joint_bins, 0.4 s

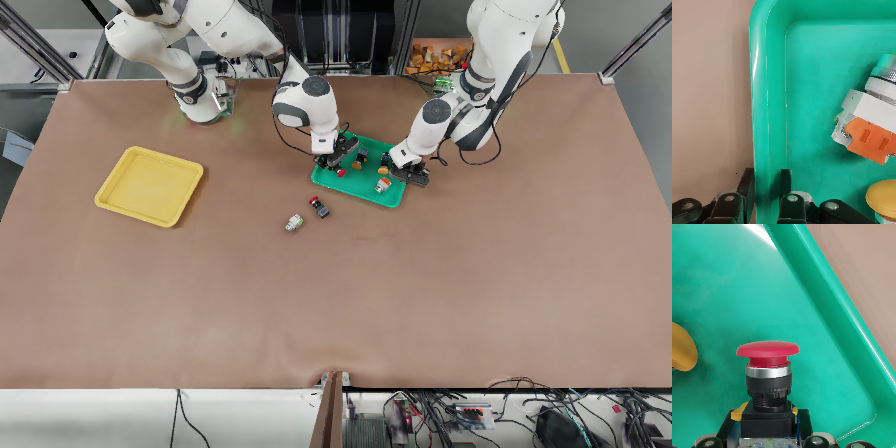R joints 42 29 18 -123 -21 156 37, 272 -1 42, 4 10 -99, 65 -76 -5, 37. L joints -23 15 -14 -151 14 166 -29, 327 262 27, 0 -1 -100, -35 -94 1, 16. Camera 828 26 939, -34 -2 -94, 0 100 -2

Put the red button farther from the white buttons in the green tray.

131 133 125 129 125 132 130 0 128 128 128 128 128 128 128 1
